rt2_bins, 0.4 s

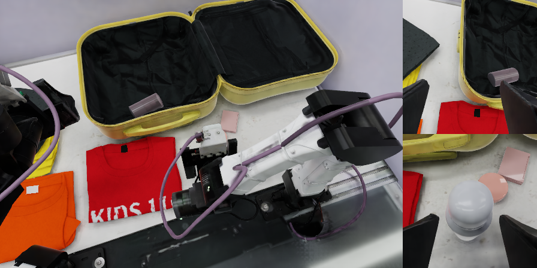R 169 -114 80, 92 -15 -36, -15 -99 4, 74. L 293 202 267, 97 -8 -24, -2 -97 25, 91. Camera -117 -8 719, 47 -15 -87, -31 -95 -1

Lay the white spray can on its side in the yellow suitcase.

0 128 128 128 128 128 129 48 128 128 128 128 128 128 0
